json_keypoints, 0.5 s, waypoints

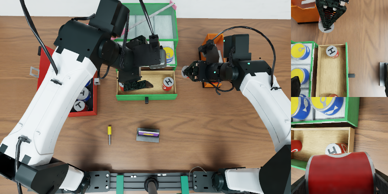R 379 -146 167, 38 47 -80, 16 -88 -44, 54. L 318 18 297, 10 -64 -76, -99 -2 -11, 94. Camera 72 39 785, 32 -2 -95, 0 -100 3
{"right": {"points": [333.4, -202.9, 262.5, 372.5, -113.8, 183.1, 384.5, -178.8, 150.4]}, "left": {"points": [306.7, 95.2, 388.5, 261.7, 17.2, 291.0, 374.6, 19.1, 303.5]}}

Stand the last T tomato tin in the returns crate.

{"right": {"points": [320.6, -134.7, 318.4, 325.6, -25.0, 267.4, 329.8, -42.4, 240.5]}, "left": {"points": [308.5, 91.5, 386.7, 263.1, 13.2, 289.5, 376.2, 15.1, 301.8]}}
